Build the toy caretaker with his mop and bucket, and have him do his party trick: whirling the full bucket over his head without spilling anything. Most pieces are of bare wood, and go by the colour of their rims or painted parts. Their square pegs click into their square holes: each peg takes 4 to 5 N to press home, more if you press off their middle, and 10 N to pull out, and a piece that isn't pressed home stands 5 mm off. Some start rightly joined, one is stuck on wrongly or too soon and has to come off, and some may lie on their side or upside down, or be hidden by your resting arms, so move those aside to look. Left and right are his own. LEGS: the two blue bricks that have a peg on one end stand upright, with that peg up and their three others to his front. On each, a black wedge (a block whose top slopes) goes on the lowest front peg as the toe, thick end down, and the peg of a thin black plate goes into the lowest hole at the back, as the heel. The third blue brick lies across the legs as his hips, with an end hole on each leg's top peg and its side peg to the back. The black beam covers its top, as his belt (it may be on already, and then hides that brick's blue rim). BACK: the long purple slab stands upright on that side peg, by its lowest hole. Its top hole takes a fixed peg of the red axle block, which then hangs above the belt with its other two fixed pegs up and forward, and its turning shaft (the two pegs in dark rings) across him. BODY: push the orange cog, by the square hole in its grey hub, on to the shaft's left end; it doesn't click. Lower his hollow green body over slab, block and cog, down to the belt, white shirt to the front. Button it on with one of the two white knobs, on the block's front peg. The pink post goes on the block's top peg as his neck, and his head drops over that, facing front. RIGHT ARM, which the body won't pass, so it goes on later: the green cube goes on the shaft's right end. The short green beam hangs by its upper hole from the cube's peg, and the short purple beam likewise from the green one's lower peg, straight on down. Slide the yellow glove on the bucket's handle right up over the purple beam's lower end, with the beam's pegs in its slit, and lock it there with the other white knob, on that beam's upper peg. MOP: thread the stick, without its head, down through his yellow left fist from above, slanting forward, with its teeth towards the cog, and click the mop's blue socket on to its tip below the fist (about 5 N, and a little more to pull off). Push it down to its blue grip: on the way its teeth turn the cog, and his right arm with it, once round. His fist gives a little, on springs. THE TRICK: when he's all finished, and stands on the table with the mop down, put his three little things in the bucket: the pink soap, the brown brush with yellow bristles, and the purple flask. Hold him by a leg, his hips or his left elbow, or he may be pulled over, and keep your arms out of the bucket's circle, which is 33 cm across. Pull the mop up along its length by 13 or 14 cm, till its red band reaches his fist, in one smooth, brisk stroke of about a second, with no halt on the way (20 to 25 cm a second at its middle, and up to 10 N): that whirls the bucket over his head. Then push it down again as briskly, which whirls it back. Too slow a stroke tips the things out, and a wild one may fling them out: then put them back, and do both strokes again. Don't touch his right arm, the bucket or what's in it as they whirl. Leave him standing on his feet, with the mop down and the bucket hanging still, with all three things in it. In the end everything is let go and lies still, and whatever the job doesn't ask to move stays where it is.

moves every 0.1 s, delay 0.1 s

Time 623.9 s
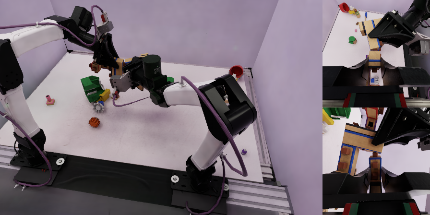C546 R471619428438511577488401504031 L460619427592537489491492401031

R495495498501498502490 L501498499
R495494501500497502490 L501497497
R494492503499497502490 L501497495499502499490
R495492504500498502490 L502497494
R497492503 L502497492497503499490
R497489501502498502490 L502498492497502500490
R496486501503497503490 L502499491497502500490
R496486501503497503490 L502499491497502500490
R496484501503497503490 L502500491497502500490
R496481502504497503490 L502501491496502501490
R497479502504498504490 L501502491496502501490
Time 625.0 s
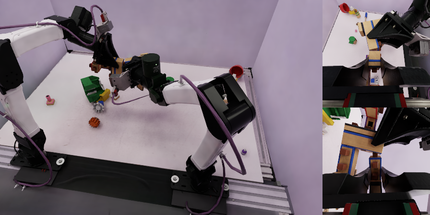C546 R470619429438512577488401506031 L460619427593536489491492401031

R497477502505498504490 L501503491496502501490
R497478502505498504490 L502503491496502501490
R497478502506498504490 L502503491496502501490
R497478502506498505490 L502503491496502501490
R497478502506498505490 L502503491497502501490
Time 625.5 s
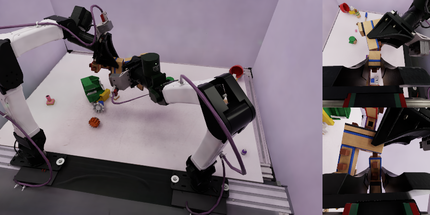C546 R470619429438513578488401507031 L460619427593536489492492401031

R497478502506498505490 L502503491496502501490
R497478502506498505490 L502503491496502501490
R497478502506498505490 L502503491497502501490
R497478502506498505490 L502503491497502501490
R497479500506502509490 L502503491496502501490
R497481498506507514490 L502503491496502501490
R496484496505511518490 L502502491497502501490
R495488494505513520490 L502502491497502501490
R495491491505514521490 L503502490497503501490
R493493489504513521490 L504501490497503501490
R492493489504507517490 L504500490498504500490
